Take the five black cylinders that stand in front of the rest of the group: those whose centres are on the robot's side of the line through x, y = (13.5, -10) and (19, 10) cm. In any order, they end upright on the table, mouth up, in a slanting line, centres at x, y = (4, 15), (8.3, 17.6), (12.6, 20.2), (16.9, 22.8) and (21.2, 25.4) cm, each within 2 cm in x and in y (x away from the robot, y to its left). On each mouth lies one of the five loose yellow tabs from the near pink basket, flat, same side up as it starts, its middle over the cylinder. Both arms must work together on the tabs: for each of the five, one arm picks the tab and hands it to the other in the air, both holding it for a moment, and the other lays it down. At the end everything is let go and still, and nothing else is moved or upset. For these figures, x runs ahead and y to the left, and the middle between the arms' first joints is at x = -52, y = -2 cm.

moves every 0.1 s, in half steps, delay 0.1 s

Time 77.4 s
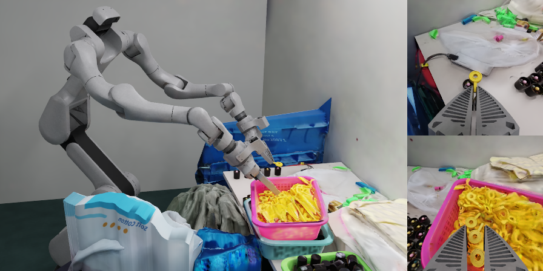C520 R567692622569572509519494402036e430617640 L579712734556579475458500409006e467629805

R496512499 L503504509
R496514501 L505502509
R497512499 L505502509
R497512499 L507500508500500500495
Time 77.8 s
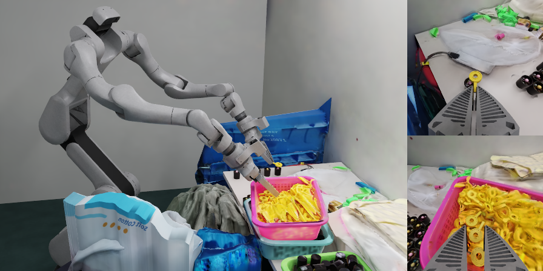C520 R566694622569572509519494402036e430618640 L579713736555580475458500409006e467629805

R499512498 L507502508
R500512500 L507504508
R500510500 L507504508500498500495
R502510499 L508502510
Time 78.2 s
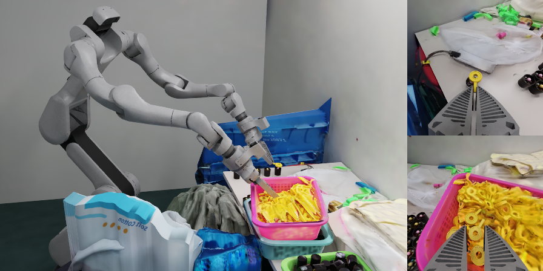C520 R566697622569572509519494402036e430619641 L580714737554580475459499409006e468628806

R502512499 L508502510e506490506
R503506501 L507500508e506490506
L510502509
L508506504
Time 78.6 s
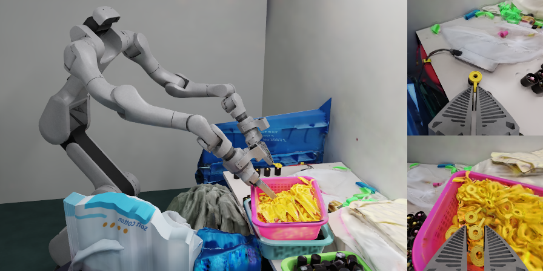C520 R566698622569572509519494402036e430619642 L580715739554580475459500409006e468627806

L507510502
L507508502
L507502502
L506498500
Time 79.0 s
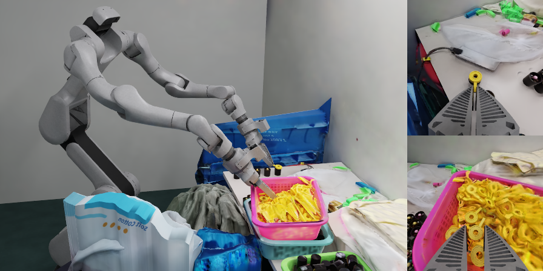C520 R566698622569572509519494402036e430619642 L580717739554580475459499409006e468627806

L504496501
L504496501
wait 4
R500498500500502500485 L500500500502500499514
R500498500500502500485 L500500500502500499510
R499500498500500500493 L500500500500500500508
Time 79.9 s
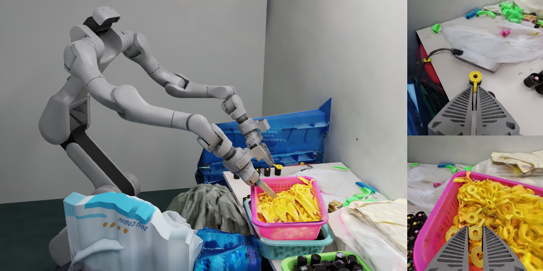C520 R567698623569572509519494402029e430619642 L581717739555580475459500409014e468627806

R499502496500500500493
R500498500500502500493
R500498500
L494482502
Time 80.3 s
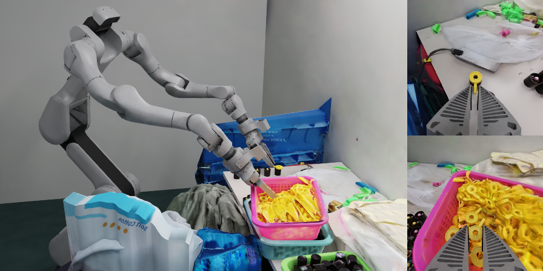C520 R566698622569572508519493402029e430619642 L581717739555580475459500409014e468627807

L487464507
L474452511
L465450515
R500500500500500500504 L468460511
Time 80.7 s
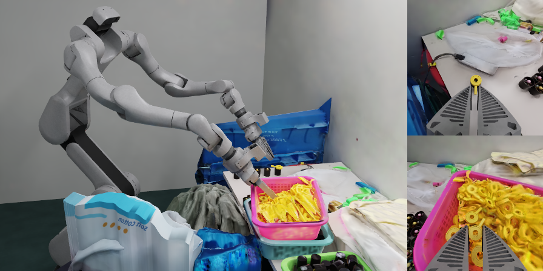C520 R566698622569572508519494402029e430619642 L578705740556579475459500409014e466628809

L470472511
R500500500500500500490 L472476510e495494521
L475480507e497488522
R500500500500500500504 L485482516
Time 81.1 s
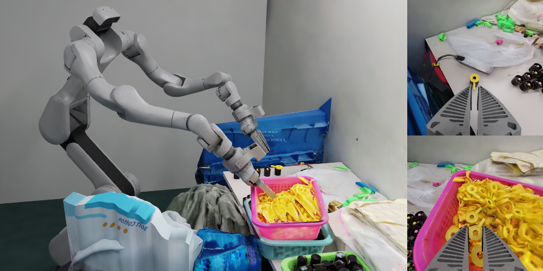C520 R566698622569572508519494402029e430619642 L574699742555579475459500409014e464628813

L485486512
L487494505
R500500500500500500490 L488496502e506482517
L488496502e507476521
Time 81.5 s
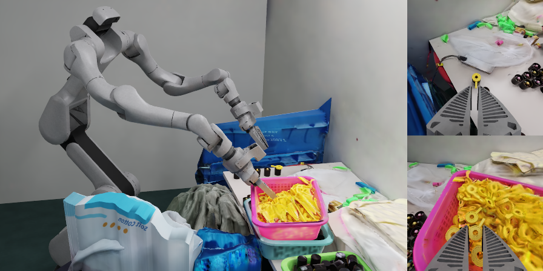C520 R566698622569572508519494402029e430619642 L570698742554580475458499409014e463627815

R500500500500500500504 L504486516
L501484508
L494488502
L491494503e509476518
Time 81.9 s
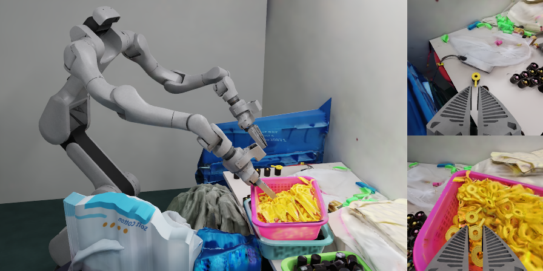C520 R566698622569572508519494402029e430619642 L571694744556579475459500409014e464625818

R500500500500500500490 L490500501e508476516
R500500500500500500504 L509492514
L505494502
L504496499
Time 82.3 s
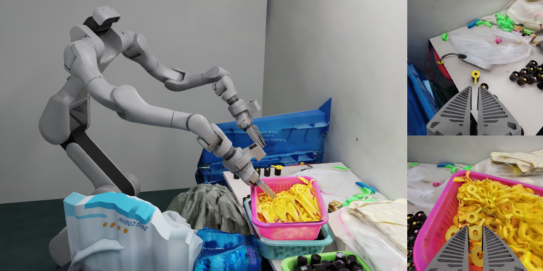C520 R566698622569572508519494402029e430619642 L569695744554580476459500409014e464623820

L504496499
R500500500500500500490 L502496499
hold
R500500500500500500504
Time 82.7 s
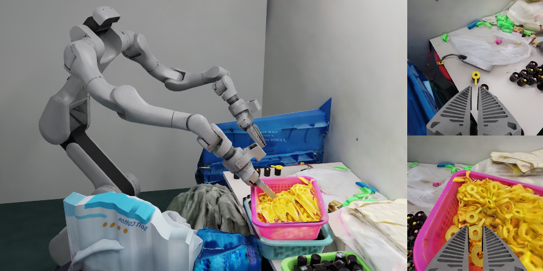C520 R566698622569572508519494402029e430619642 L570695744555580476459500409014e465622820

hold
hold
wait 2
R500500500500500500490
R501478502500498500504 L496498495501508497500
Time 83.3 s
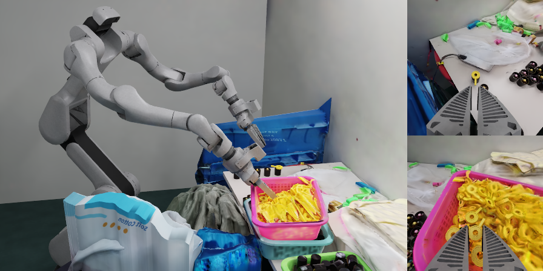C520 R566698622569572508519494402029e430619641 L570695744555580476459500409014e464622821

R499454504 L493496492502516495500
R497442520497490497500 L488496491506522492500
R491438535492480496490 L486494490507528491500e503452539
R489460527495484498490 L490496495504520494500e505454532
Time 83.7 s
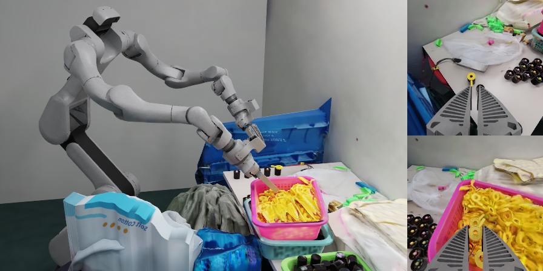C520 R566688627569571513526492404029e427618637 L565695739553579468445503417014e465617825

R486472533492482496504 L503486503505520490500
R483470548490474497500 L494488489504528488500
R483478542490476497500 L491490493503522490500
R488474543490476495490 L492488494505522490500
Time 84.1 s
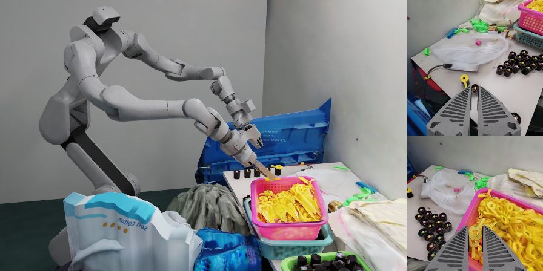C520 R562683636568571520539487409029e422618632 L565692738553576461433509426014e465609830

R486470556487470494490 L485494488507530489500
R491476541490478495504 L491494493504522492500
R491486541490478495500 L495488491503524490500
R487496558487468494500 L486490484507532489500
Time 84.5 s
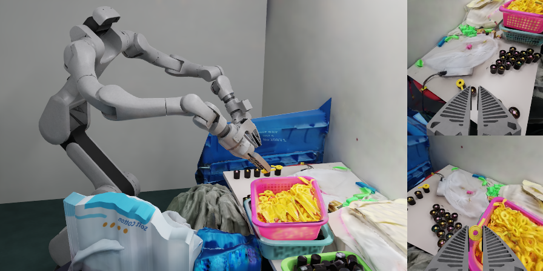C520 R559680646566570527554480418029e420617629 L562692735549574454421516441014e464604833

R491494541492478494500 L493490492506522492500
R493496541492478494490 L495486491503522490500
R486508556488470496490e500508506 L486492484504530488500
R492504543492478496504e503508508 L492492490504520492500
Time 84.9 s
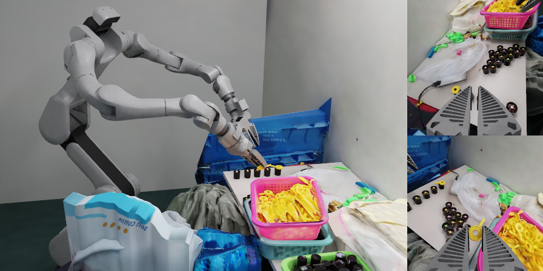C520 R556681656562571534568473432029e419617628 L559690732544572447412523458014e465600835

R490506550494478496500 L492490490504522492500
R484514561490470495500 L488492485505530490500
R487510547492476496500 L493494492504522492500
R493502545492476494490 L495490491503522490500
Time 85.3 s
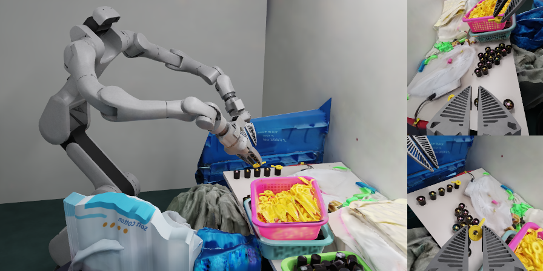C520 R553683667558571541577469445029e419618629 L556689729539571441408528474014e465598835

R489506557487470494490 L487492488504530488500e499504498
R491504546492478494504 L493494492504520492500e499508498
R493502545492478494500 L485502488504522494500
R485510559487470494500 L479502484506530492500
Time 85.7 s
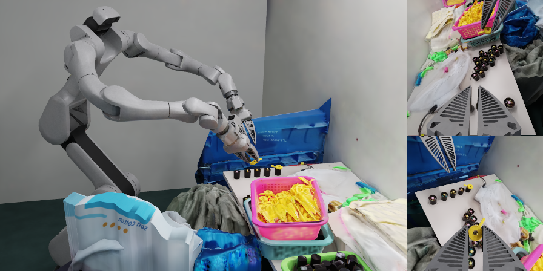C520 R550685676552572546584463461029e421618631 L553687727532571437407535491014e465598835

R492502548492476496490 L491494486504522492500
R493502545492476496504 L493492486503522490500
R487508558489470493500 L486494484505530490500
R490504548492476494500 L491494486504522492500
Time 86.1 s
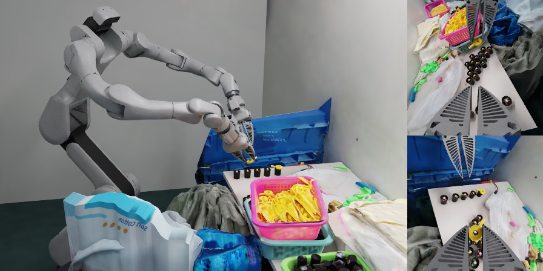C520 R547687688545573551589459480029e424618634 L550687725524571434409541511014e467598834

R490504544492476494490 L493490486501522491500
R490508548490474495490 L486494486503526490500
R491504546492476496504e520504527 L492494488504522492500
R493502539492480496500e517504524 L493494487504518494500
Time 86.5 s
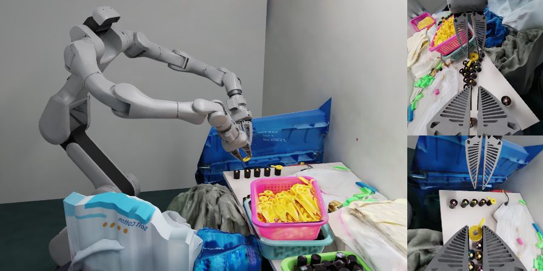C520 R545689696538575554590456497029e427618637 L548685722517571431415546525014e469598831

R492506537494484496500 L494496489502516495500
R489510529495486498500 L495496491502514495500
R493506522495488498490 L495500493502512495500
R495504517495490498490 L495500493502510495500
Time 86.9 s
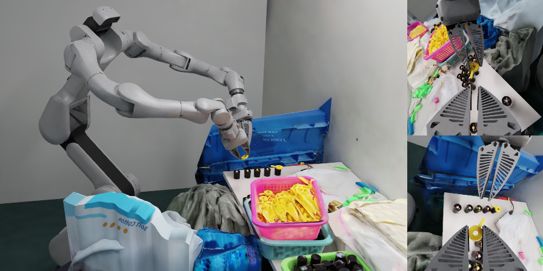C520 R543690703535576555589455506029e430618641 L547684720513571431419548534014e471599829

R497500510495492498504 L497500497501506497500
R498502507496494499500 L497500499502506499500
R498502507496494499500 L497502499502506499500
R499502509495492498500 L499502496501506497500e502510493
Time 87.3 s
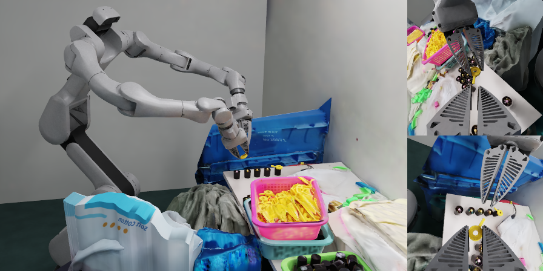C520 R542690705533576555588454510029e431618642 L546683719511571431422549538014e472599828

R499502509497492497490 L497504497501506497500
R496502508497494499504 L493508498502506499500
R499502503 L496508501
L500504500
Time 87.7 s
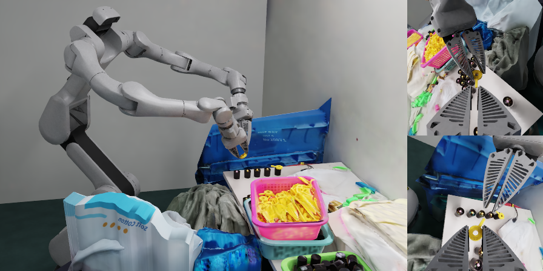C520 R542691707532576556588454513029e432618643 L546683719509571431424550541014e472600827

R501500497497498499490
L499504503
R501500496496498499504
hold
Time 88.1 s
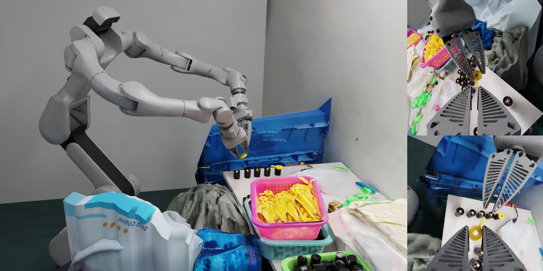C520 R542691707531577555588454515029e432617644 L546684719509572431424550541014e472600827

hold
hold
R500502500500500500490
R500502500500500500504 L503512490496500501500
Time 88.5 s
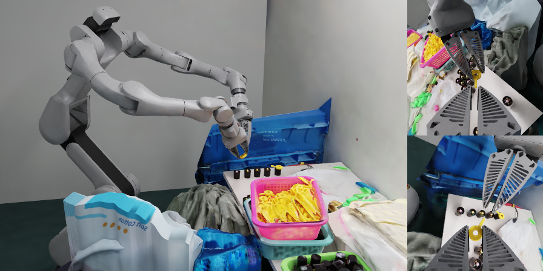C520 R542691707531577555587454515029e432617644 L546684719509572431424550541014e473600826

L503522484
L501522480494500500500
R500500500500500500490 L503514484494500500500
L500514487
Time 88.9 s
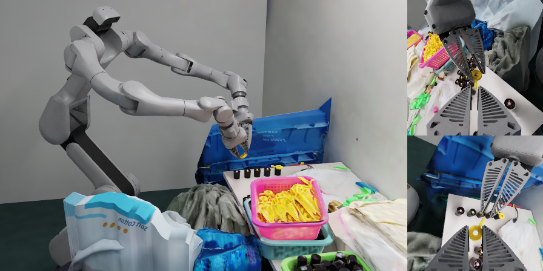C520 R542691707531577555587454515029e432617644 L546688717509570429423550540014e474603824

R500500500500500500504 L500512487
L502508487
L502508489
L502506487
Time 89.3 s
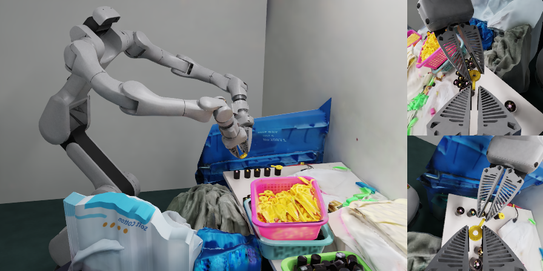C520 R542691707531577555587454515029e432617644 L546690715508570429423550540014e474604823

L502506489
L504502492
R500500500500500500490 L502498495
L501496497
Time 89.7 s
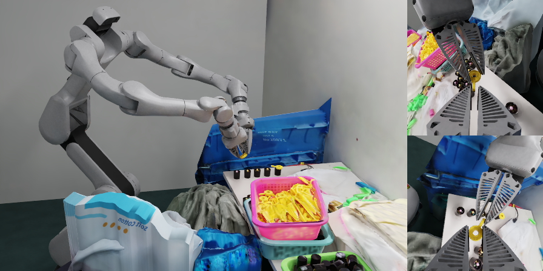C520 R542691707531577555587454515029e432617644 L546691714508570429423550540014e475605821

R500500500500500500504 L501496497
L501498497
L501498497
hold
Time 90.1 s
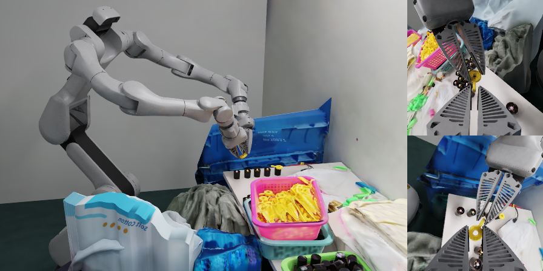C520 R542691707531577555587454515029e432617644 L546691713508570429423550540014e475605821

hold
R500500500500500500490 L499498498498500501486
L500500500498500501486
R500500500500500500504 L500500500498500501495
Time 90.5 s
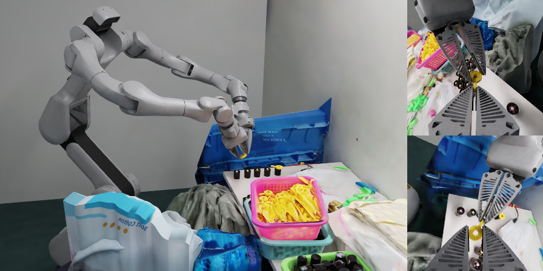C520 R542691707531577555587454515029e432617644 L546691713508569428423551540006e475605821

L500500500500500500495
L500500500501500502495
hold
hold
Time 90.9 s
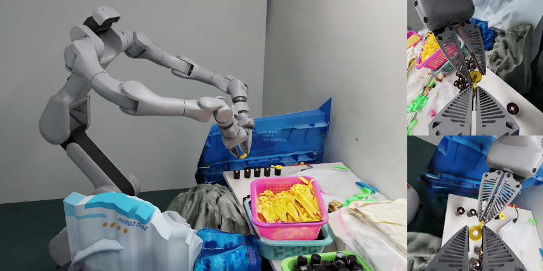C520 R542691707531577555587454515029e432617644 L546691713508569428423550540006e475605821

hold
hold
R500500500500500500514
R500500500500500500513
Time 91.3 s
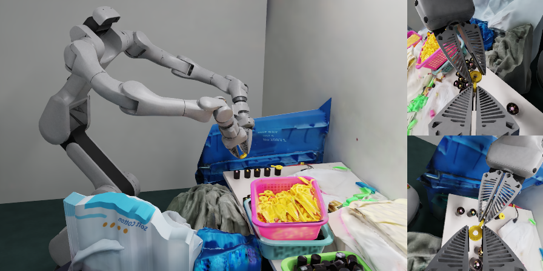C520 R542691707531577555587454515032e432617644 L546691713508569428423550540006e475605821

R500500500500500500509
hold
hold
hold
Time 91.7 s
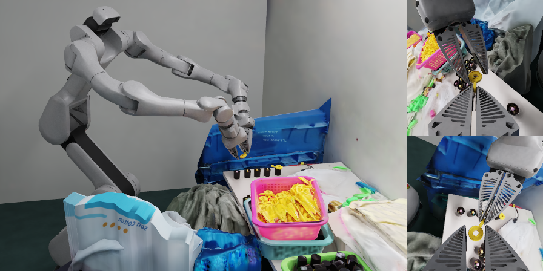C520 R542691707531577555587454515040e432617642 L546691713508569428423550540006e475605821

R495484487
R489466474502504499500
R498464460504514501500 L503504503499492503495
R505472454508522504500 L506508506498486505495
R512486451510530505500 L511516513496476508495
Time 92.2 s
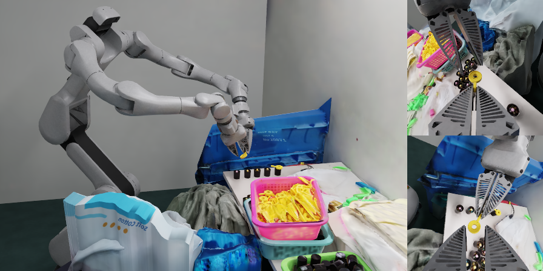C520 R542684700535576554588454508040e428616637 L547691713510569428421549536006e474605822

R518494449512534504500 L514520516498470511495
R517498447512536504500 L512524521498466513495
R518498449512536504500 L514522521497464514495
R518498449513536506500 L511528524498464513495
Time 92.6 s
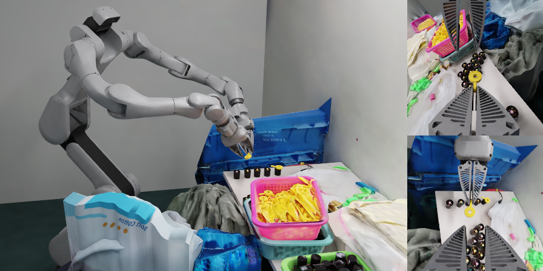C520 R547682689547573549588456482040e423618632 L551694716521567429411542514006e470607826

R518498449513538506500 L511528524498466513495
R518498449513538506500 L510526522497466514495
R514502450513536506500e482522504 L512526521497464514495
R516500450513536506500e486522507 L512526521498466513495
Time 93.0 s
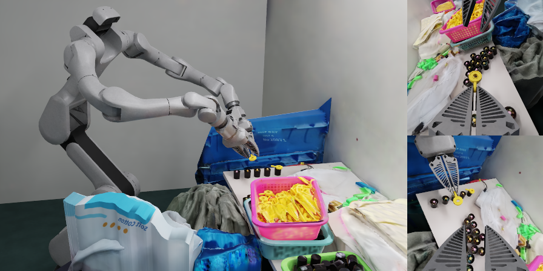C520 R552679678558570541580460455040e419620631 L554698720532568434406534489006e467609829

R514508455513536506500 L511526519498466513495
R514504457513536506500 L511522517497466514495e484532497
R515502454513536506500 L508524516497466514495e483536493
R516500456513534506500 L503532514497466516495
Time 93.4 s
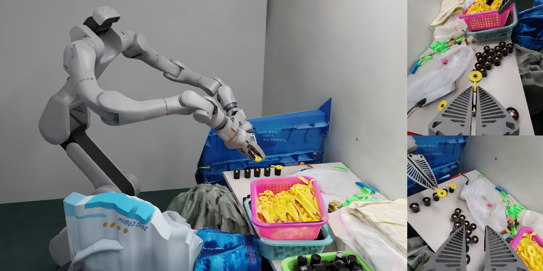C520 R557678666565569530566467433040e418623633 L559701724542570442410525465006e464613828

R516500456513534506500 L505530513497466516495
R518500455512536504500 L509522514497466514495
R516502456513536506500 L507524514497466514495
R513506459515536505500 L507524514497466514495
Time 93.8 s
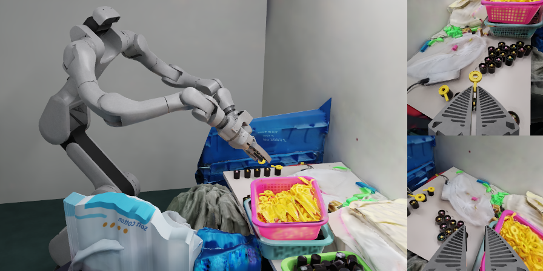C520 R562676656570569518547474415040e421625637 L561705727548573451420515442006e462620825

R517502458515536505500 L509526514497466514495
R514510461513534506500 L509526514497464514495
R518508462513534506500 L507526514497464514495
R517516464515534505500 L504526511497468514495
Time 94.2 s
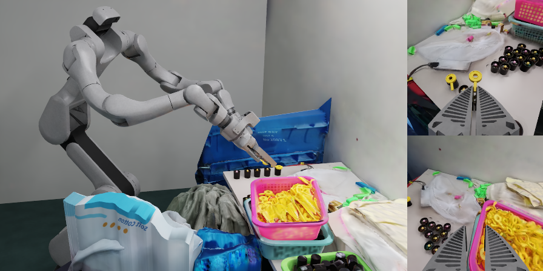C520 R566676644572570505523483404040e426625645 L565708731553576462437506423006e461628818

R519520464515534505500 L503524509497472514495
R519524464515534505500 L502518506497480510495
R519524465515534505500 L503510501498486505495
R524518466514534503500 L501504502499492503495
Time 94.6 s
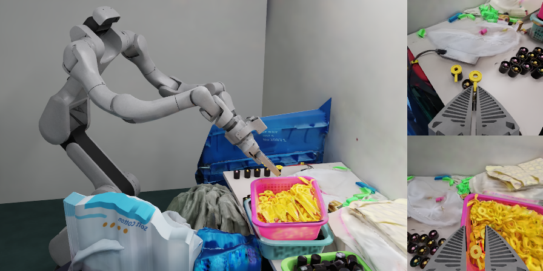C520 R570680633569572492497491400040e433623654 L566711732553579469449500414006e460633812

R524516472513530502500
R517508489508518499500 L499502504e506490506
R513512495506512500500 L501502504e510488509
R512518492506512500500 L510496511
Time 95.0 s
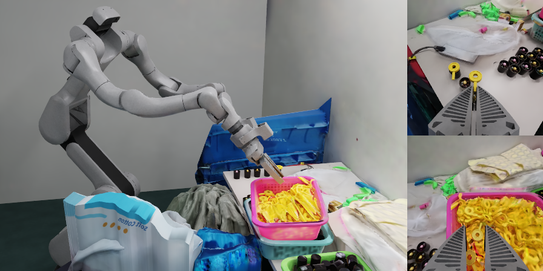C520 R573684628566574485482496402040e439618660 L565712732552580469450500413006e460633811

R511516490506510500500 L505496502
R511512494504508499500
R508508497
R504510501
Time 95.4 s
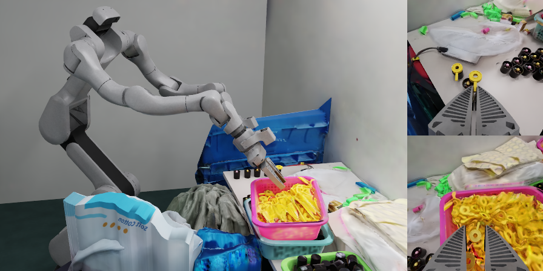C520 R574688626565574483476499403040e441615663 L566712732553579470450500413006e461632812

R502510499 Le509486507
R502510499 Le510486509
R503512501 L505498509
R503512501
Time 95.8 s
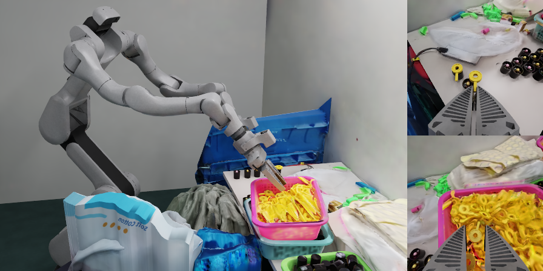C520 R574690626565574483475499403040e442615663 L566712732553579470450500413006e461631813

R503506501 L497502499
hold
hold
hold
